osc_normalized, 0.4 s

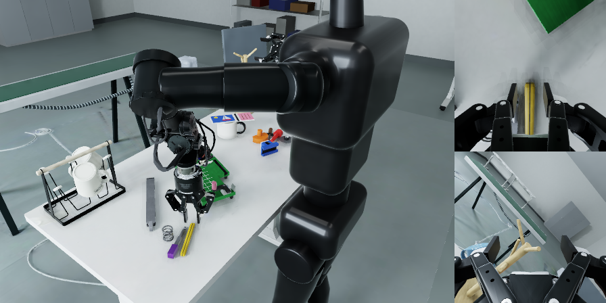R 510 -477 315, 99 16 -2, 12 -69 72, 87. L 267 251 27, -1 -1 -100, -88 -47 2, 35. Camera -257 801 704, 50 -69 -52, -81 -59 0

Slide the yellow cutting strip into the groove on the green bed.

[0.000, 0.000, 0.000, 0.000, 0.000, 0.000, -1.00, 0.007, 0.002, -0.032, 0.000, 0.000, 0.000, 0.22]
